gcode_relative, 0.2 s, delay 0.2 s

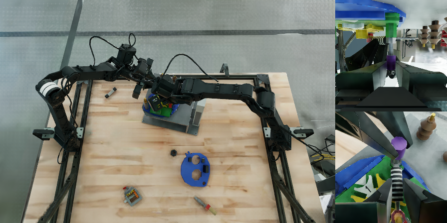R 195 40 144, 51 34 -79, 55 -83 0, 12. L 225 64 173, -28 -92 -26, 96 -29 -2, 13. Camera -310 19 1023, 43 1 -90, 0 -100 -1

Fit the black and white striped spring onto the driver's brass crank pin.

T1 G91 G1 X0.4 Y-0.1 Z-0.1 A0.0 B0.0 C0.0 S0.0
T2 G91 G1 X0.2 Y0.0 Z-3.7 A0.0 B0.0 C0.0 S0.0
